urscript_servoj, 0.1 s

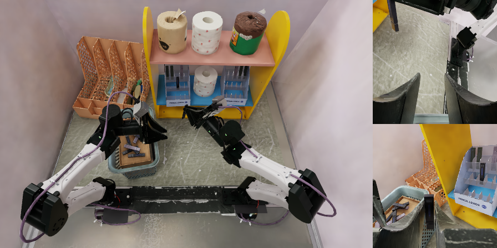R joints 43 61 33 41 1 19, 273 -40 307, 73 65 22, 68 -66 -31, 13. L joints -26 57 38 12 59 -14, 190 52 262, 11 -99 -7, -93 -13 34, 35. Camera -178 -8 951, 51 -3 -86, -1 -100 3
servoj([0.7448, 1.0641, 0.5729, 0.7077, 0.0166, 0.3299]) # right
rq_move(220) # right
servoj([-0.4476, 0.9990, 0.6669, 0.2012, 1.0232, -0.2372]) # left
rq_move(157) # left

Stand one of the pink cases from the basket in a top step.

servoj([0.7922, 1.2387, 0.7145, 0.7199, 0.3020, 0.1394]) # right
rq_move(255) # right
servoj([-0.4383, 0.9429, 0.7695, -0.1935, 0.9577, 0.0864]) # left
rq_move(156) # left
